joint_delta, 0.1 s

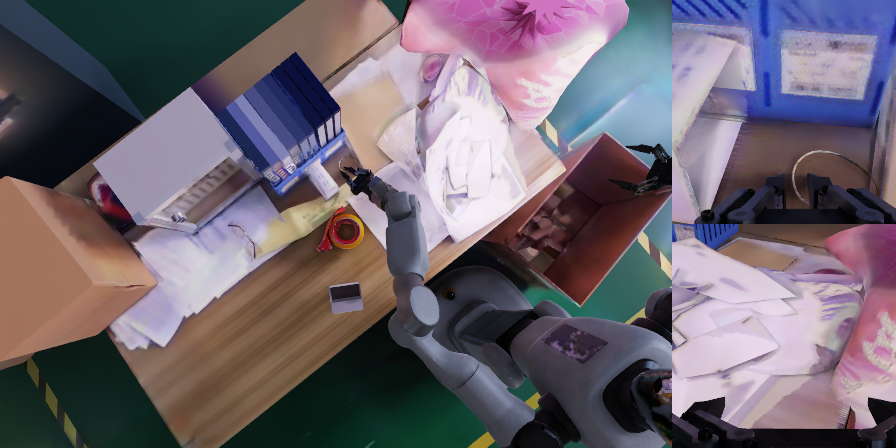R joints -143 47 111 121 53 -30 -50, 299 -466 255, 75 31 -58, 39 -92 1, 102. L joints 165 80 -79 -52 -143 -7 -38, 791 105 9, 76 13 -63, 17 -99 0, 17. Camera 563 300 1390, 7 -4 -100, -62 -79 -1

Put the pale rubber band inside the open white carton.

L503500502500499501499495
